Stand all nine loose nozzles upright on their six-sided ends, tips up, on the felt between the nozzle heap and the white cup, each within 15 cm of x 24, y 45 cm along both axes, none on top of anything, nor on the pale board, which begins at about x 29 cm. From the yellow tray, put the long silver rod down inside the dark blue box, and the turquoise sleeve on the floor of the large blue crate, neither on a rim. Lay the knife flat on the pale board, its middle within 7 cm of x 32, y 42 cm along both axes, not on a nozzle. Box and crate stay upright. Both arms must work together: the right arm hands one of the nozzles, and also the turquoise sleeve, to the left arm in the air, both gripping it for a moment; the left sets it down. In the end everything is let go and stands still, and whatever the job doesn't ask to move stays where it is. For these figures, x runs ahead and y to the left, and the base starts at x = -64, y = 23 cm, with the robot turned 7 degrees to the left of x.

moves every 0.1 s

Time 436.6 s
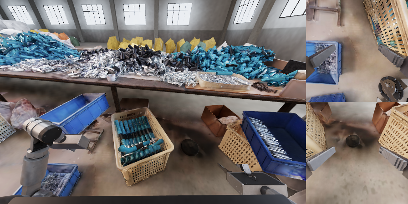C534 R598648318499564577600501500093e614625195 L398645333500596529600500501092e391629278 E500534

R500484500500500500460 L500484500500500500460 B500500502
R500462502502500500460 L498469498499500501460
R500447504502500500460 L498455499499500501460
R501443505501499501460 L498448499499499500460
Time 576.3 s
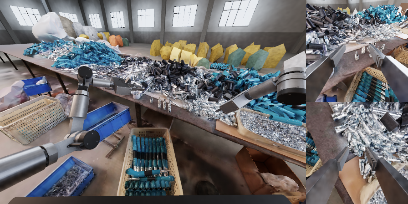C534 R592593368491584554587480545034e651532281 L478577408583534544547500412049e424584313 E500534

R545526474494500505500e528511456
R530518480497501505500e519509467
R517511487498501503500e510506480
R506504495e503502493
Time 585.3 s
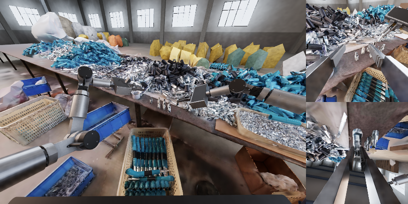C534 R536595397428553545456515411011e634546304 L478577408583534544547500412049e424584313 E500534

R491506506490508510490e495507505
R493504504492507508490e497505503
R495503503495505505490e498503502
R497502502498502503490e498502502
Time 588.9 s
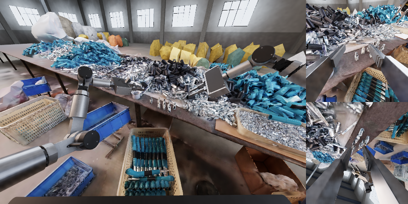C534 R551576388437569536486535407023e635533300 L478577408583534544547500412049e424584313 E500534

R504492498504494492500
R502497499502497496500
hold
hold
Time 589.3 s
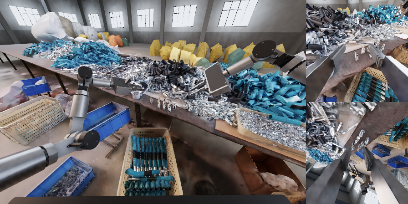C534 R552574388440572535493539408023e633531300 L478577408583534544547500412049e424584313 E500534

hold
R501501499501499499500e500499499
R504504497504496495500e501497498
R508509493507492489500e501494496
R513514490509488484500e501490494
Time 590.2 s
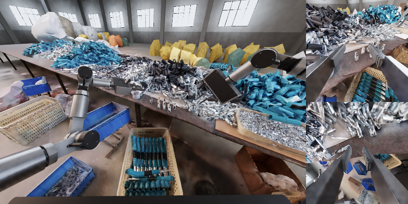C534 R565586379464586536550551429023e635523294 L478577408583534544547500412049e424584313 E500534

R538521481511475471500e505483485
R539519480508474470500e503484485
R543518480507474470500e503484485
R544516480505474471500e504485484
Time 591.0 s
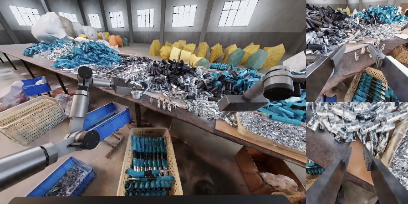C534 R599599363510591539599490497023e638511281 L478577408583534544547500412049e424584313 E500534

R527504486498486484500e501492490
R520502489498490489500e502494492
R511501494499494494500e501497495
R504500498500498498500e500498498
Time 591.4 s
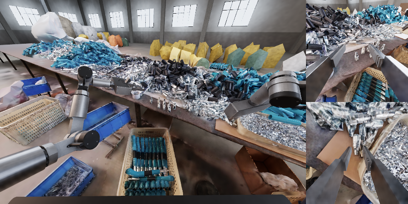C534 R606600359518590539597476510023e638509279 L478577408583534544547500412049e424584313 E500534

hold
hold
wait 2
R500503499500504500500
R501507498500507500500
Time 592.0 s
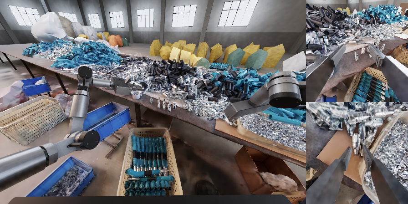C534 R606601359519590539597477506023e638509279 L478577408583534544547500412049e424584313 E500534

R502508499500508499500
R501509498500510499500
R500510499500506500500
R500510500
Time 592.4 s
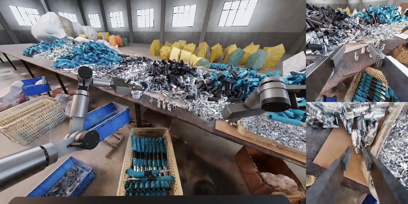C534 R607605358524590537597476496023e635509283 L478577408583534544547500412049e424584313 E500534

R500510500
R500509500
R500506500
R501504500
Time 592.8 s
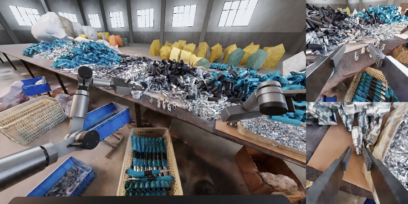C534 R607608358524590537597476496023e635510284 L478577408583534544547500412049e424584313 E500534

R500502500500500500476
R500500500500500500476
R500499500500500500486
R500500500500500500489
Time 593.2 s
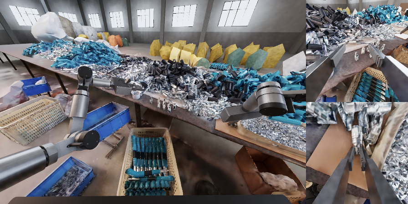C534 R607609358524590537597476496011e635510284 L478577408583534544547500412049e424584313 E500534

R500500500500500500490
R500499500500500500489
R500492500
R500485500
R493473503498502503490
R486462505497505507490
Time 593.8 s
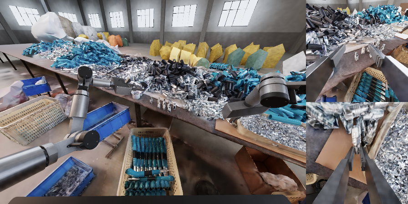C534 R605601358522592534598479495011e634508283 L478577408583534544547500412049e424584313 E500534

R477459507496508511490
R471459511495509514490
R469461511494510516490
R472466508493510515490
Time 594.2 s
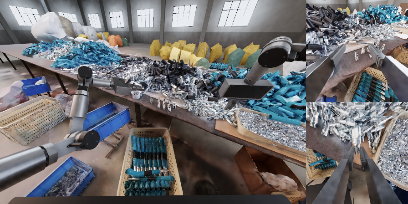C534 R594583363506597525598499481011e629506285 L478577408583534544547500412049e424584313 E500534

R477472507493509515490
R482478506494509515490
R488485504495508512490
R492492502497506508490
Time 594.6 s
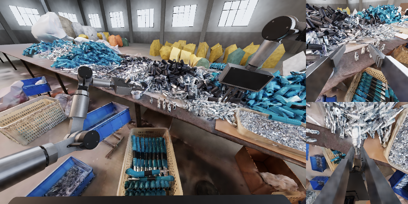C534 R588575366491598518594515470011e626507289 L478577408583534544547500412049e424584313 E500534

R497496501498503504490
hold
hold
hold
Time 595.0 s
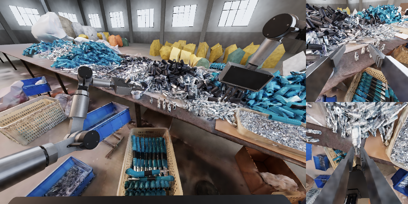C534 R587574366488598516593517467011e625508290 L478577408583534544547500412049e424584313 E500534

hold
R493504501499502503490e501502502
R476514502496506511490e501510509
R454525505491512521490e501520518
R437531507485519529490e500529525
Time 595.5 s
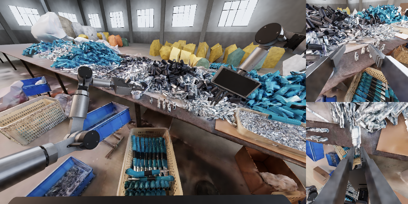C534 R572582367468594510582533453011e625514295 L478577408583534544547500412049e424584313 E500534

R428531509479524534490e499538528
R427526513474528536490e499544528
R435519519471531536490e500547525
R446516524469532535490e501549520
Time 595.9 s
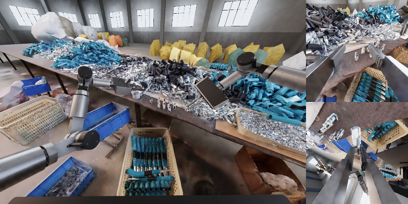C534 R542591374425566502530536412011e625532306 L478577408583534544547500412049e424584313 E500534

R460513530468531531490e500547516
R475512530471526526490e499542512
R487511524478519519490e500532507
R495507514487511511490e500518503
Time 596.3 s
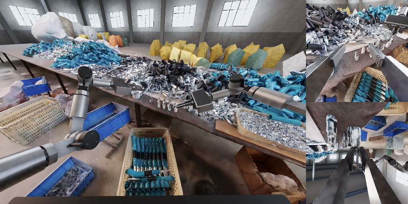C534 R532597384409540511489502401011e625547310 L478577408583534544547500412049e424584313 E500534

R498503506495505504490e501507501
R500500502
hold
hold
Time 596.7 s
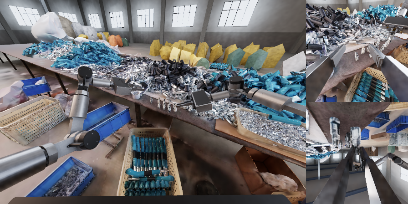C534 R533597386408538513486500401011e625549310 L478577408583534544547500412049e424584313 E500534

hold
R500502499
R500505499499500501490
R501508500
R501509500
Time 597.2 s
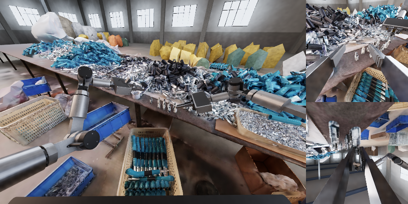C534 R533599386408537513486499401011e625550310 L478577408583534544547500412049e424584313 E500534

R500508500
R500508500
R500506500
R500504500
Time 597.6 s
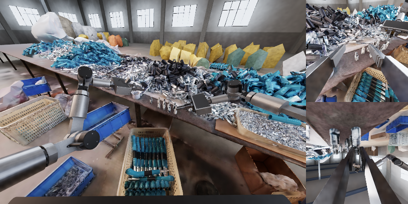C534 R533602386408537513486499401011e625552311 L478577408583534544547500412049e424584313 E500534

R500502500500499500514
R500500500500499500514
R499500499500500500510
hold
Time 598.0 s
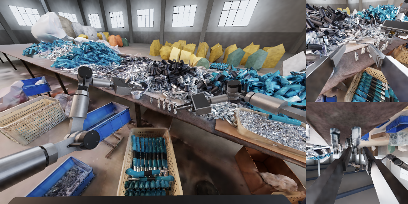C534 R533602386408537513486499401024e625552311 L478577408583534544547500412049e424584313 E500534

hold
hold
hold
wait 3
R501495500500500500522
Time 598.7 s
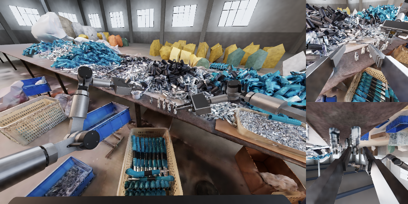C534 R533602386408537512486499401028e625552311 L478577408583534544547500412049e424584313 E500534

R503491500500500500522
R510478499501501498513
R516466497501501495500
R526461496503503489500
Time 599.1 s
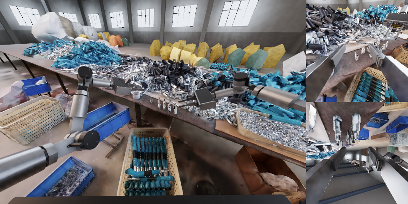C534 R538591385410542514485501401045e628543307 L477577408583534544547500412049e424584313 E500534

R532458494504504484500
R534461494504505483500
R531459494506505482500
R526465495506505482500
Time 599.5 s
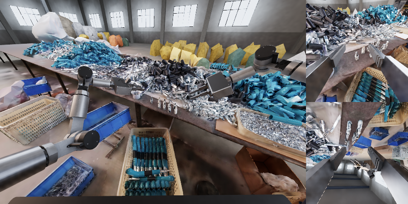C534 R552575382425562524479512403045e632523297 L478577408583534544547500412049e424584313 E500534

R521471496505505482500
R514479498504504484500
R510488498504503486500
R505492499502502493500
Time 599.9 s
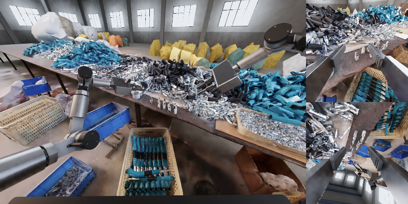C534 R557568381442575531477522405045e628511290 L478577408583534544547500412049e424584313 E500534

R502496500
hold
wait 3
R507499503501500498500e501500499
R529498509503501495500e507504498
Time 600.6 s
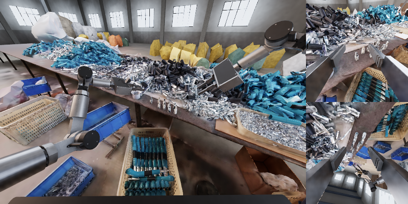C534 R561567382445577532477523405045e629510290 L478577408583534544547500412049e424584313 E500534

R557498516506501492500e516510496
R586500518506503489500e522515494
R611504513504506487500e525518491
R629511501501508485500e528520488
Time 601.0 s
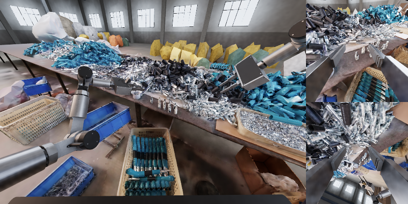C534 R601569388461583541478534409045e638517287 L478577408583534544547500412049e424584313 E500534

R642519484497511485500e529523486
R639526464493512487500e527523484
R630529447489512489500e524521483
R612531434486512492500e521520484
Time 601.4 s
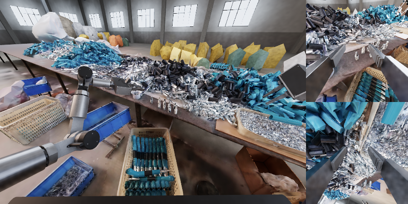C534 R659580371485593534469528409045e649526281 L478577408583534544547500412049e424584313 E500534

R587529433487511495500e518516484
R561522443489508498500e513512486
R533513464493504500500e507507493
R511505487e503502496
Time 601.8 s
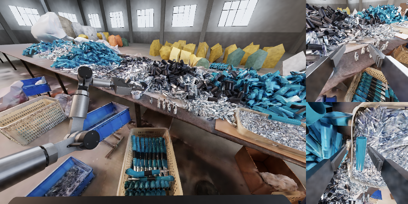C534 R682588350490597522460517410045e653531276 L478577408583534544547500412049e424584313 E500534

R501500498
hold
hold
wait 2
R498504501
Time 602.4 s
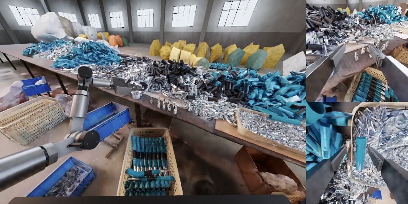C534 R682588351490597522461517410045e654531276 L478577408583534544547500412049e424584313 E500534

R495507501
R493509501
R494510500501501500500
R497510500
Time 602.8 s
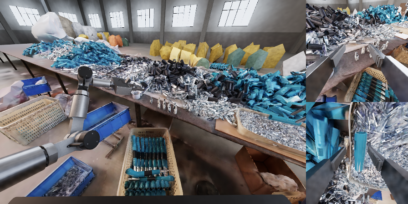C534 R679591351491597523460518410045e656533273 L478577408583534544547500412049e424584313 E500534

R499510500
R500510500
R500510500
R500507500
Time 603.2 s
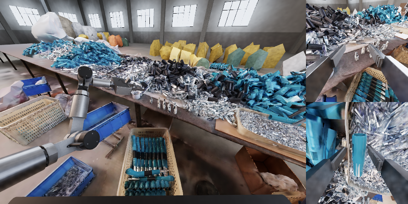C534 R679596351491597524460518410045e658535271 L478577408583534544547500412049e424584313 E500534

R500504500
R500502500500500500460
R500500500500500500460
R500500500500500500465
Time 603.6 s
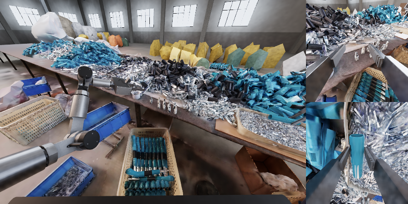C534 R679597351491597524460518410029e658535271 L478577408583534544547500412049e424584313 E500534

R500500500500500500471
R500499500500500500471
R500499500500500500471
R498487500499499499490
R496474500
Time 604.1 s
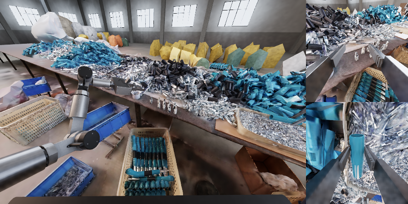C534 R678594350491597522461517410029e656534272 L478577408583534544547500412049e424584313 E500534

R487466499497494497490
R478462499494488495490
R481472500495489496490
R487482500496492497490
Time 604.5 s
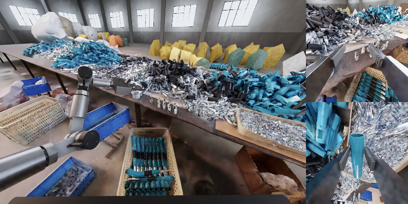C534 R671581351494599515475513404029e650527279 L477577408583534544547500412049e424584313 E500534

R495492500498496498490
R499498500
hold
hold
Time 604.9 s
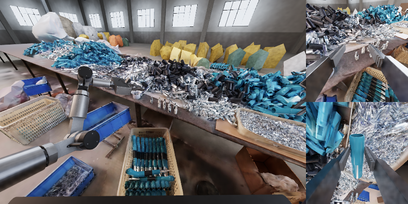C534 R670580350494599513477512403029e649526280 L478577408583534544547500412049e424584313 E500534

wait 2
R495499504e497499504
R481498513499498499490e492498511
R462496524499497498490e486497519
R442495533499495498490e479497525
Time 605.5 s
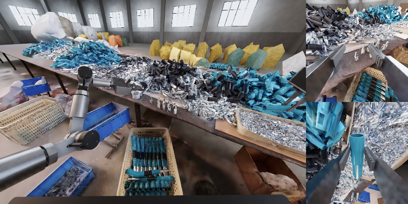C534 R659578358496599512479511403029e644525286 L478577408583534544547500412049e424584313 E500534

R424497537499494498490e472498531
R407501536498493497490e466500535
R391506532498491498490e459503538
R377511523498490499490e455507538
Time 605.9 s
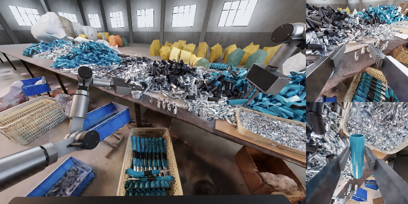C534 R623579371498599510488510401029e632525299 L478577408583534544547500412049e424584313 E500534

R370514510498490500490e451510536
R367517496498490502490e448514533
R370518481497490503490e447517528
R376517468497490504490e447519523
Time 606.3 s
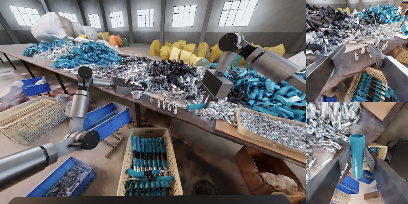C534 R561587368493600506503506400029e607532313 L478577408583534544547500412049e424584313 E500534

R387514459497491505490e449519518
R403511454496492505490e453518513
R420508454496494505490e459517508
R436504458497495505490e467514505
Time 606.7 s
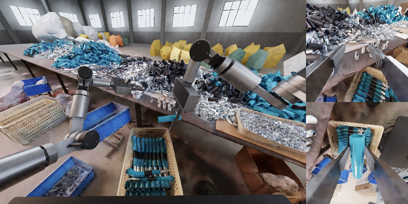C534 R521591349485599499513501401029e589539318 L478577408583534544547500412049e424584313 E500534

R455502467497496504490e476510502
R475500480498497502490e486505501
R491500492e494502500
hold
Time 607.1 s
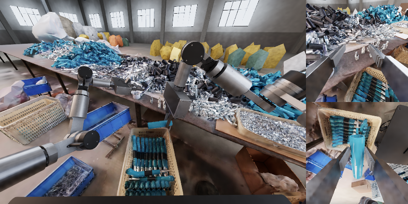C534 R511591341483598496516499401029e583542319 L478577408583534544547500412049e424584313 E500534

hold
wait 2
L502497498500501500500e498498501
L506489492500502501500e496497502
L511481483500504502500e495495504
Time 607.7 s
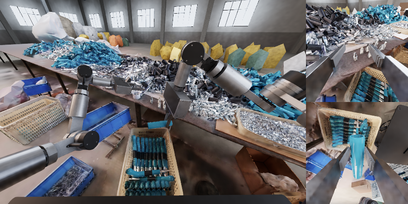C534 R511591341483598496516499401029e583542319 L479574405583535543545500411049e423583313 E500534

L518476474499506504500e494492505
L523475464498508506500e492489506
L527477453498510509500e491488507
L528486445497510512500e490488507
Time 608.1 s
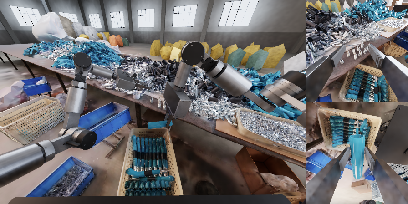C534 R512591341483598496516499401029e583542319 L490564388584546530534501406049e420579316 E500534

L526496439496509514500e490488507
L521507436495509516500e491487506
L515517436495508518500e492487506
L508526438496507520500e492487505
